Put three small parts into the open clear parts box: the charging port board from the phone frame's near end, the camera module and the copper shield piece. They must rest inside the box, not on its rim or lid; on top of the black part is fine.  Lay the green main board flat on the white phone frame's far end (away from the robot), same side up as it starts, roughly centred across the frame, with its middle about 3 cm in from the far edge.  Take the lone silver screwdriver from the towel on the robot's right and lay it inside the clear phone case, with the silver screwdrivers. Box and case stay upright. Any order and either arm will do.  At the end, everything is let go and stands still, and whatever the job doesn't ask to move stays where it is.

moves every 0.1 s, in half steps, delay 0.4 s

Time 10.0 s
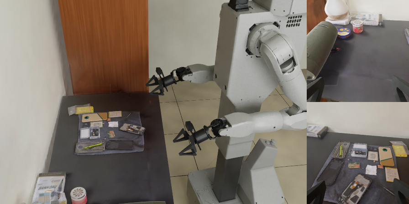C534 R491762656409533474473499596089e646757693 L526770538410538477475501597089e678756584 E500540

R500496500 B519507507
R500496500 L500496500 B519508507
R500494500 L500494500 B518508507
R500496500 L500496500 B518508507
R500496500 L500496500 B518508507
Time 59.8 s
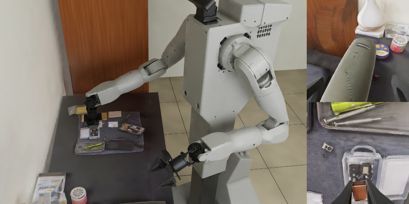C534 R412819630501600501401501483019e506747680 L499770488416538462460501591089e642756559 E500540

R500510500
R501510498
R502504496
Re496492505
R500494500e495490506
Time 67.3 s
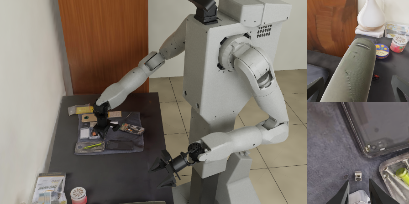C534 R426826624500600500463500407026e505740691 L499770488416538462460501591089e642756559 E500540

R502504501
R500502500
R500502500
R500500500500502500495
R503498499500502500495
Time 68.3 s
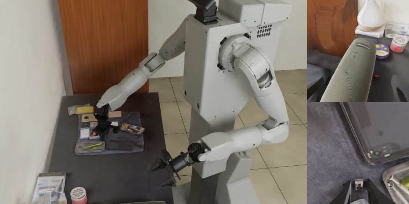C534 R426830624500600501463500407020e505741690 L499770488416538462460501591089e642756559 E500540

R502498496500500500495
R501496498500500500495
R503498499498500499495
R502478501500498500506
R500460500500496500500
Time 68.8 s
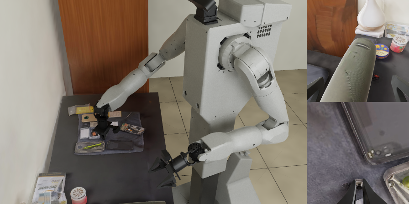C534 R426830624500600501463501407009e505741690 L499770488416538462460501591089e642756559 E500540

R488436512500482500500
R475426531502470501500
R457434555504466502500
R443444562504466502500
R458464545504478502500
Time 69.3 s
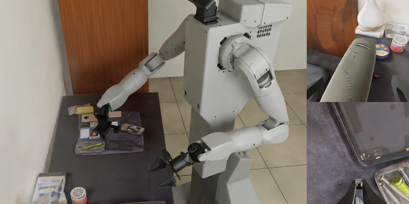C534 R428827621500600499467499406009e505740691 L499770488416538462460501591089e642756559 E500540

R462482544504478502500
R465490543502474501500e469454521
R472496542504478500500e467452520
R463492543505484504500
R454488534502490505500
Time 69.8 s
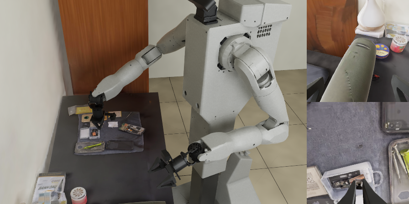C534 R419815631500600499492499400009e499731698 L499770488416538462460501591089e642756559 E500540

R474500523501490503500
R485506519502492501500e476468505
R496504514e474464508
R488496512
R471484507501502507500
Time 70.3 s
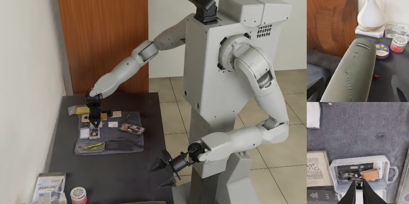C534 R414818638499600499508500400009e495726700 L499770488416538462460501591089e642756559 E500540

R477492512
R491504509e482476501
R498506510e479472502
R490492508
R481482507
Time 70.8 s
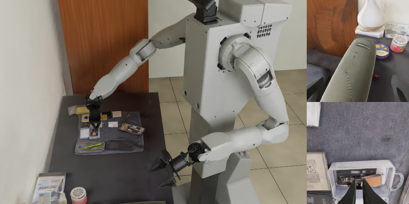C534 R414821638500600500512500401009e491723699 L499770488416538462460501591089e642756559 E500540

R491488509
R494490508
R498494505
R498494504
R499496502
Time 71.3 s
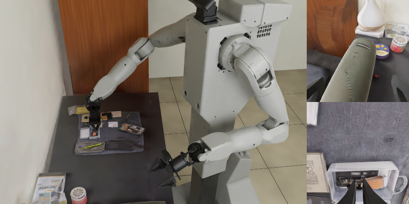C534 R414823638499600500513500401009e489721699 L499770488416538462460501591089e642756559 E500540

R499496502
R500496500
R500496500
R499496502
R499496502
R500496500
R500496500
R500496500
R500496500
R500502504500504500500
R501506507500506500500
R504512506
R506516501e489488495
R503512497e485484495
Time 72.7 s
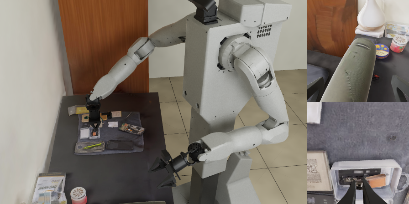C534 R413823639499600501512501401009e489720699 L499770488416538462460501591089e642756559 E500540

R497500497
R488488492497502501514
R494492495498500499507
R499496497
hold
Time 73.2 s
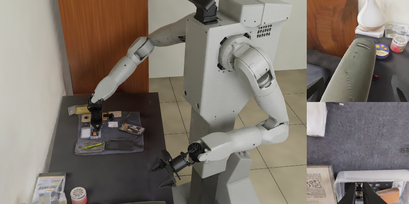C534 R415827642500600502510502400009e488719700 L499770488416538462460501591089e642756559 E500540

R502496495
R500496496
R502496496
R501478498500502500500
R500462500500506500500
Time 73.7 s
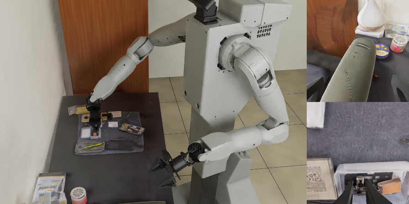C534 R413827641499600502508502400016e488719699 L499770488416538462460501591089e642756559 E500540

R502464501500520500500
R501472513501536503500e500476520
R510482522502542501508e505478522
R518486523503540499508
R523488526500542500505
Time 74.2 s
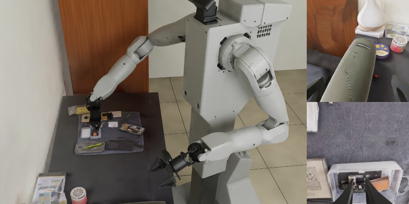C534 R414823639501600500506500400016e488718700 L499770488416538462460501591089e642756559 E500540

R529488528500542500500
R537492539503540499500
R538492543503540499500
R542492543501542498500
R543492546503542499500
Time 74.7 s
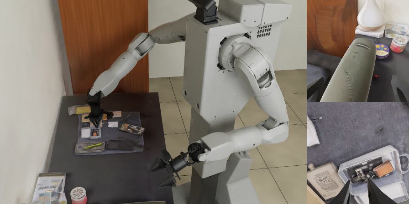C534 R416818641499600499470499405023e489715705 L499770488416538462460501591089e642756559 E500540

R546494549503542499500
R550496549503540499500
R551496552503540499500
R551496552503542499500
R550496553501542498500
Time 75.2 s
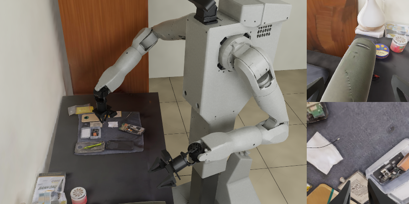C534 R424817649500600500437499422023e495710714 L499770488416538462460501591089e642756559 E500540

R552498554501540498500
R551500556503540497500
R552500554503542497500
R550500549503542499500
R552500550503540499500
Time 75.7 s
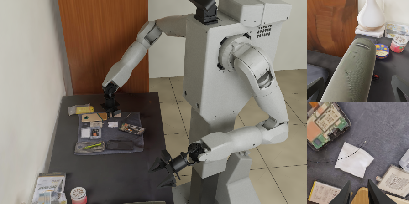C534 R435816659500600499413499450023e501703723 L499770488416538462460501591089e642756559 E500540

R550502549503540497500
R548502548503540497500
R544502544503540499500
R543502541503540497500
R539506540503540497500e518478515
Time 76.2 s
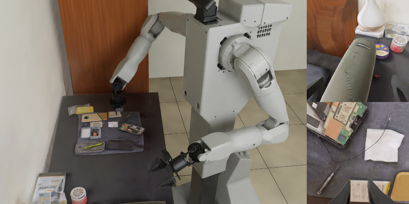C534 R446817670500600499401500485023e506694729 L499770488416538462460501591089e642756559 E500540

R535506535503540499500
R534516531501532498500
R541522532502516495500
R525520522502508496500
R517514512501506498500
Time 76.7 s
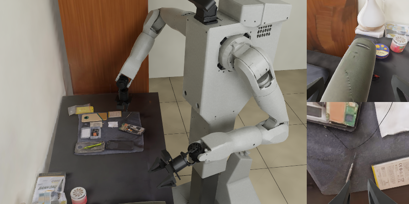C534 R452818677499600498402499521023e509688733 L499770488416538462460501591089e642756559 E500540

R510512507
R505512504
R505514502
R504514500
R504514500
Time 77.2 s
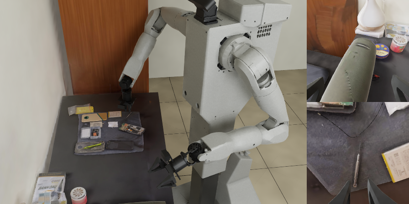C534 R457822683500600500405500533023e511688734 L499770488416538462460501591089e642756559 E500540

R504508502
hold
hold
R501496503
R499496502
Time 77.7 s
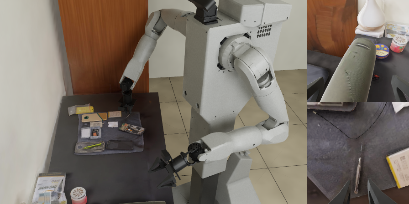C534 R458826683500600500406500534023e512691733 L499770488416538462460501591089e642756559 E500540

hold
hold
hold
hold
R500496500
hold
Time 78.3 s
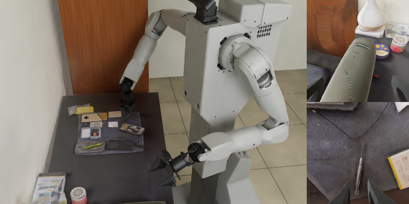C534 R458826683501600500406501533023e512691733 L499770488416538462460501591089e642756559 E500540

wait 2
R503502499
R503510497
R504514495
R504514495
R502508496
R498504499
R498502499
R501502498
R501500498500500500495
R501498498500500500495
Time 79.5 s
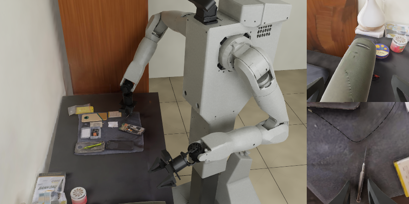C534 R459829683501600500406501533023e513694732 L499770488416538462460501591089e642756559 E500540

R501498498500500500492
R498498499500500500492
R498498499501500503493
R496498500501500503495
R495498502501500503495
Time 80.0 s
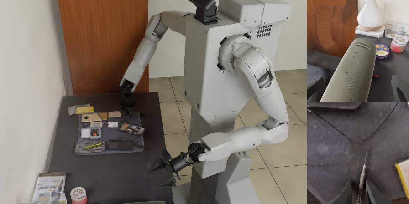C534 R459830683502600500406502533017e513695732 L499770488416538462460501591089e642756559 E500540

R494498504501500503495
R494498504
R494498504
R494498504
R494482504501496503506
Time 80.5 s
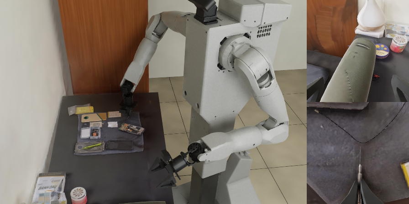C534 R460830682503600499406503533004e513695732 L499770488416538462460501592089e642756559 E500540

R495466502501490503500
R493462497500474500500
R491462491501464498500
R479466479500460500500
R475468469498460499500
R468470459497460501500
R464472453498460499500
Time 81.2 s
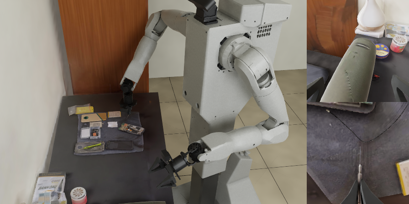C534 R459826682501600500402501521004e512692733 L499770488416538462460501592089e642756559 E500540

R462476443498460499500
R454478436498460499500
R452480432498462499500
R449480433497464501500
R466484454497476501500
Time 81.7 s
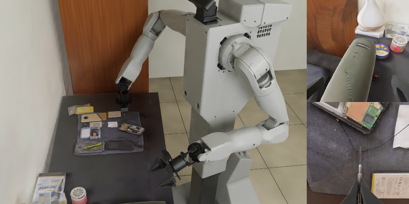C534 R452820675500600501401501485004e509693731 L499770488416538462460501592089e642756559 E500540

R467486457498478499500
R462488452501470498500
R466490458501476498500
R458486442497476501500
R456488441498470499500
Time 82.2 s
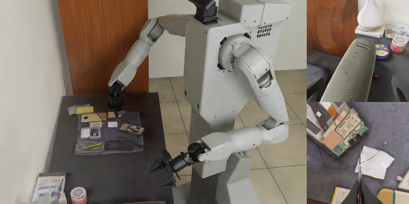C534 R442817661499600500410499456004e504701725 L499770488416538462460501592089e642756559 E500540

R458488452500476500500
R459490444498476499500
R457492444501470498500
R460492453501474498500
R458488442497474501500e478532455
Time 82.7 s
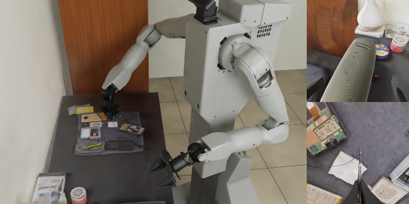C534 R433816651500600501424500435004e499709718 L499770488415538462460501592089e642756559 E500540

R456490441500470500500e476532450
R463494455500476500500
R465496447500474500500
R457494444500470500500
R461492456500476500500
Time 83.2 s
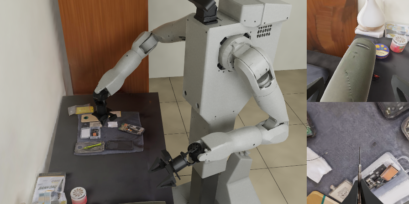C534 R423816638500600500442500418004e493716708 L499770488415538462460501592089e642756559 E500540

R459490449500474500500
R458496446501466498500
R465496465502478501500
R467492452497476501500
R463498450500466500500
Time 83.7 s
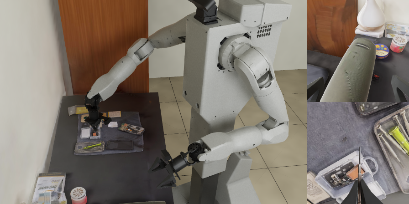C534 R414816627500600500463500407004e487722696 L499770488415538462460501592089e642756559 E500540

R459504460503460499500
R460496451499462502500
R477492463497476501500
R482500477500490500500
R481508483502494501500e478486470
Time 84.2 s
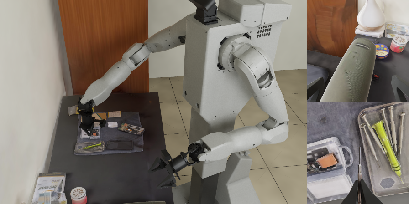C534 R406818618500600501491501400004e481724685 L499770488415538462460501592089e642756559 E500540

R483512490e476484471
R482502487502496501500
R481490483
R489496491
R498506499e489486495
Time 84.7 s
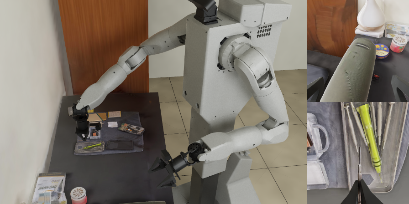C534 R401821610500600501508501400004e476724675 L499770488415538462460501592089e642756559 E500540

R502512505e488484497
R498510504
R491502500
R491496500
R498496499
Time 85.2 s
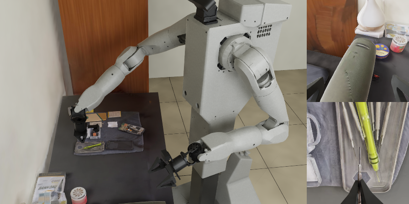C534 R399823608500600501510501401004e473722671 L499770488415538462460501592089e642756559 E500540

R498496499
R499496502
R499496502
R499496502
R499496502
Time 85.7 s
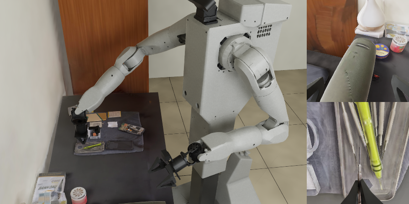C534 R399825608500600501510501400004e473722671 L499770488415538462460501592089e642756559 E500540

R499496502
R499496502
R500496500
R500494500
R500496500
R499496502
R500496500
R496502498
R495508496
R496512494
R500512491
R502508495e489486491
R501504498e486480496
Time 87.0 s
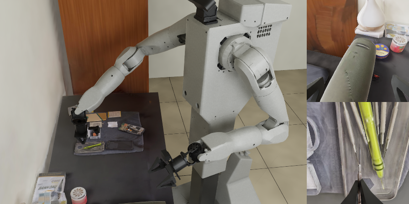C534 R398825609499600501509501400004e473722670 L499770488415538462460501592089e642756559 E500540

R495494498498502499514
R493492497497502501507
R498496499
R500496500
R501496498
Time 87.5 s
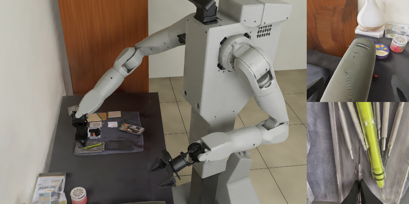C534 R399829608500600502510502401006e471722667 L499770488415538462460501592089e642756559 E500540

R501496498
R501496498
R500480500
R501464498
R504430506
R503406517
R510384531499502502540
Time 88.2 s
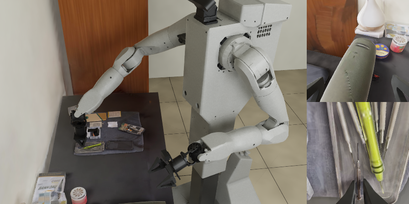C534 R398828607499600501509501400011e471720668 L499770488415538462460501592089e642756559 E500540

R519376546499502502540e500424597
R517422536500500500540e500444564
R500464524502500501540
R496492509502500501535
R506502496500498500519
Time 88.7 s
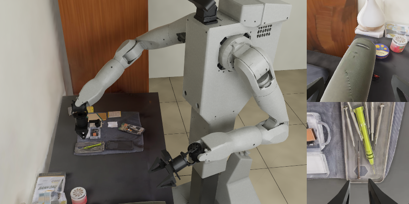C534 R402810608500600500509500400034e471714679 L499770488415538462460501592089e642756559 E500540

R506500496500500500505
hold
hold
hold
hold
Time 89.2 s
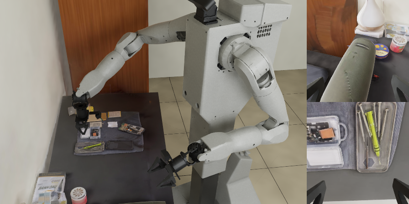C534 R402802613499600500508500400089e471708687 L498770488415538463460501592089e642756559 E500540

hold
hold
R500496500
hold
R500496500
